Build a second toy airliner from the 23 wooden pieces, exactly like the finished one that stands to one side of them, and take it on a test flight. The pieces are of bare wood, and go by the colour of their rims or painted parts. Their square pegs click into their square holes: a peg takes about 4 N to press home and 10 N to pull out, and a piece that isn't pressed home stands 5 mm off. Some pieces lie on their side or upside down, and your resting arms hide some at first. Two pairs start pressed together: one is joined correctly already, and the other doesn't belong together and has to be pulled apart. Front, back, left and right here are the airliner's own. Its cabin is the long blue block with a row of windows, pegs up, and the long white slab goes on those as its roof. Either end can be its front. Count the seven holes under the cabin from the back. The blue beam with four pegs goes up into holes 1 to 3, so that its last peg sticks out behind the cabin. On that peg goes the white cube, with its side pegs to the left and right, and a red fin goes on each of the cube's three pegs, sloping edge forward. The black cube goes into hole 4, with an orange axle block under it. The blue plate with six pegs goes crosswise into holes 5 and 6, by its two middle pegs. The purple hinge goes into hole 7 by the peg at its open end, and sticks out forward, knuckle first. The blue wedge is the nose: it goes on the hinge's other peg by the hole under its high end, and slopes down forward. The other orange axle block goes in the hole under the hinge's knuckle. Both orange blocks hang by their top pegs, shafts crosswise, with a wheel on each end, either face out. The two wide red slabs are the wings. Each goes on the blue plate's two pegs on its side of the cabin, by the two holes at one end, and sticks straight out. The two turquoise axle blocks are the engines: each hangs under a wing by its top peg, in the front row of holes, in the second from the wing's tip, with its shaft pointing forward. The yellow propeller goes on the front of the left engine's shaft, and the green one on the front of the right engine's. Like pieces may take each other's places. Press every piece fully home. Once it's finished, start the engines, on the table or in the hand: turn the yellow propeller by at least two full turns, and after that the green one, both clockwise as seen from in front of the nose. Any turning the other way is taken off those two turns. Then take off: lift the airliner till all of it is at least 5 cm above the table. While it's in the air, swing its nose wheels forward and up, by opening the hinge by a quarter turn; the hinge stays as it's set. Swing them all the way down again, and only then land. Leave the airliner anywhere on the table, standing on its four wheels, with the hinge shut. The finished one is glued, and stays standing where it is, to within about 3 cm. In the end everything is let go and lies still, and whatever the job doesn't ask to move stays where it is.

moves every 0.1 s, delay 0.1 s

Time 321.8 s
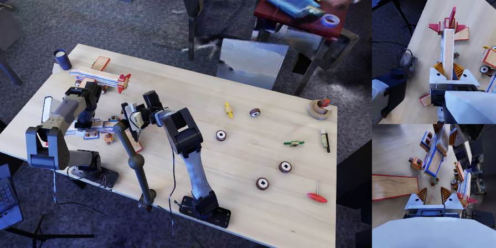C558 R435748413417552520472430566051 L389737392452588507489486598031

R496477508507502503500 L483493484491501511490
R496477508507502503500 L483493484491501511490
R496479507506502503500 L484493485492501511490
R497485505505501503500 L485493486493501510490
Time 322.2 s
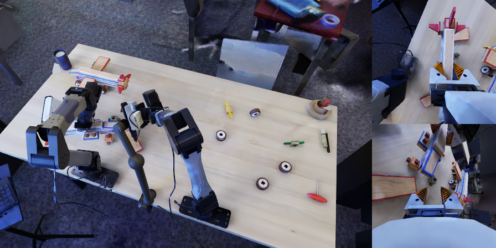C558 R434745414417550523474427563051 L389737392451587506490488599031

R499494503 L488494489494500508490
L491495492496500506490
R501505499 L495497496498500504490
R501505499 L497498499
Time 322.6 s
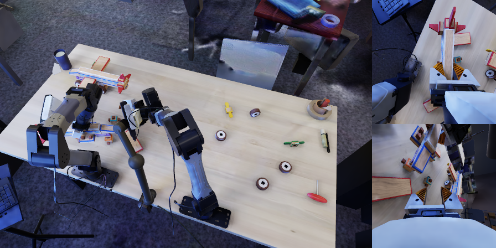C558 R433741416415547526476424560051 L386736389445584501491493599031

R501504500
R501503500
R500503500
R500503500
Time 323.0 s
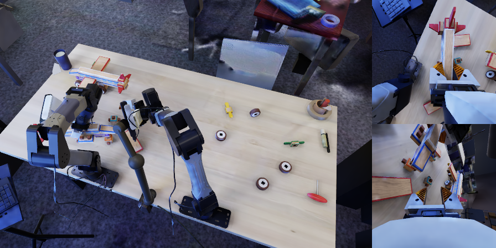C558 R433741415416547526476424561051 L385735388444583501491493599031

R500503500
R500503500
R500503500
R500503500
R500503500
R500502500
R500502500
R500502500
R500502500
R500502500
R500502500 L501504501500500497490
R500502500 L501507500500500495490
R500502500 L501509500500500493490
L503510500499501492490
L505511502500502491490
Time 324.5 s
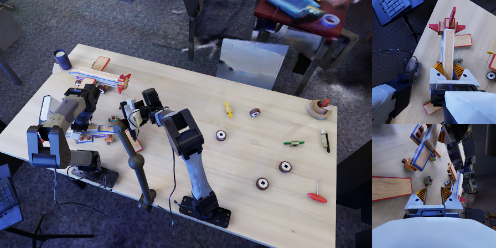C558 R433742415416547525476424561051 L384737388445584500490494599031

L505511503500502490490
L505509503500502492490
L506505504501502494490
L507503504501502495490
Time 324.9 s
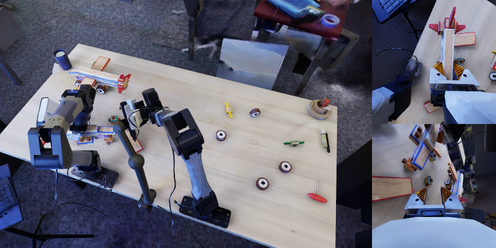C558 R433742415416547525476424561051 L383739387450586499490495599031

L506502503501501496490
L505502503501501496490
L505502503501501496490
L504502502501501497490
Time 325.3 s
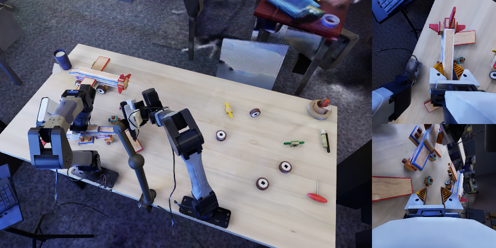C558 R433742415416548525476425561051 L384739388451587499491496599031

L503501502
hold
hold
hold
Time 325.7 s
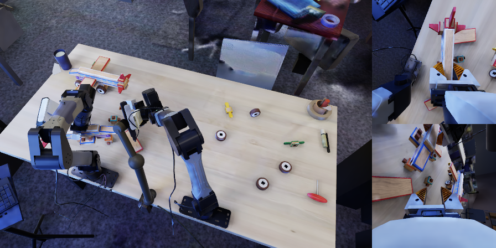C558 R433742415416548525476425561051 L385740388453588500491495600031

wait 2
L499498500499500502490
L499497500499500503490
L499497500499500503490
L498497499499499503490
L498497499499500503490
L498497499498500503490
L497497499499500503490
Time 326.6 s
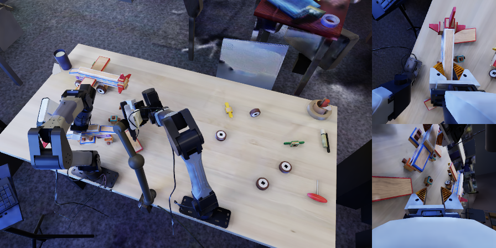C558 R433742415416547525476425561051 L385740388453588500491495599031

L497497500499500503490
L497497501
L498497501
L499498502
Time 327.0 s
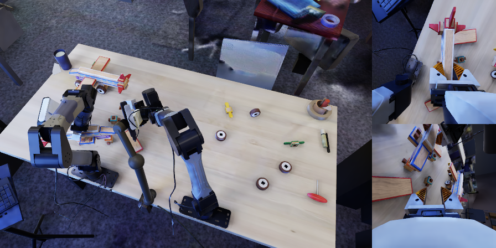C558 R433742415416547525476425561051 L385740388451587499491496600031

L500498502
hold
hold
hold
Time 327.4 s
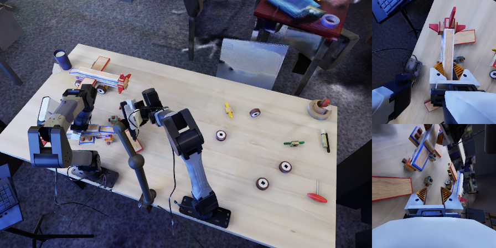C558 R433742415416547525476425561051 L385739388450587499491496600031

hold
L501501500
L501502501501500498490
L501502501
L501502500
L502502501
L502502501
L501502501
L502502501
L502502501
L502502500
L501502499
L501502498
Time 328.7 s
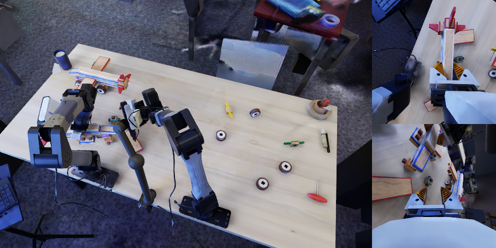C558 R433742415416547525476425561051 L385739389451587501492495600031

L501502498
L501502498
L500502498
L500502498
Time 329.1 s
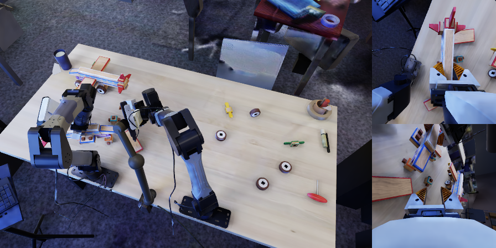C558 R433742415416547525476425561051 L385739389452588501492495600031

L500502498
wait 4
L500503500497500500490
L500506499495500500490
L500506499495500500490
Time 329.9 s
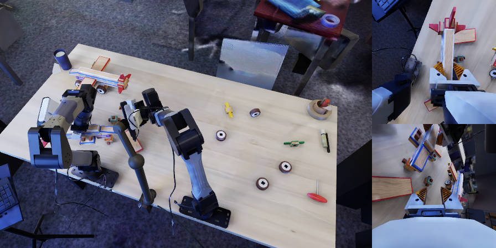C558 R433742415416547525476425561051 L385740388452588500492496600031

L500507498494500500490
L500508497493500501490
L500500500500500500490
hold
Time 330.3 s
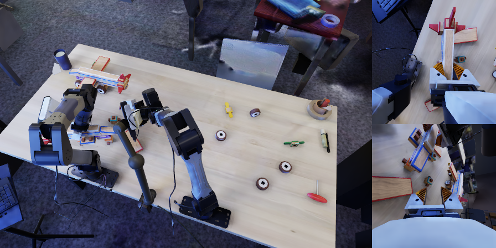C558 R433742415416547525476425561051 L385741388452588497492499600031

hold
hold
hold
hold
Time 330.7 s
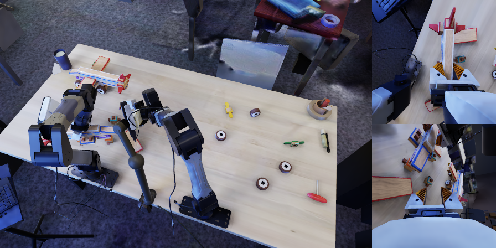C558 R433742415416547525476425561051 L385741388452588498492498600031

L500493500
L500487500
L500482501501500502490
L500478502504500505490
L500481503504500505490
L498486501503499504490
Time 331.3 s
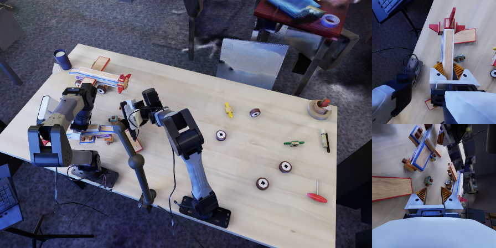C558 R433742415416547525476425561051 L386738388452588499492497600031

L495488502502499504490
L495489503502499504490
L499483514502499504490
L502478523502499504490
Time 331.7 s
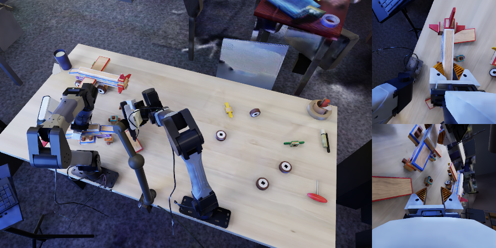C558 R433742415416547525476425561051 L386737388452588499491496600031

L502481523502500504490
L503485521501500504490
L502488515499500503490
L502487517499500503490
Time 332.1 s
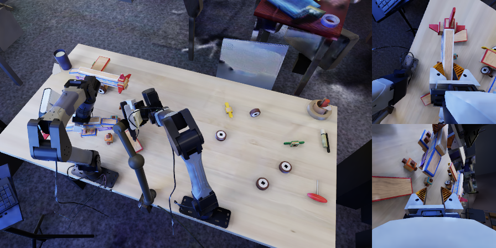C558 R433742415416547525476425561051 L388732394451587501491494599031

L502487516
L501491510
L500494507499500503490
L500496506499500503490
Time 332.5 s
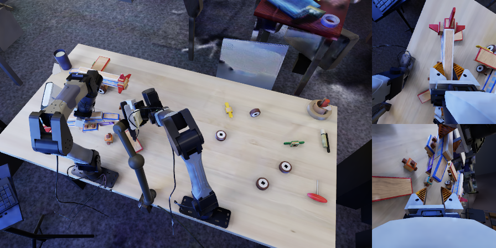C558 R433742415416547525476425561051 L389730399451587501491494599031

L500496508499500503490
L500496509
L499498507
L499502505
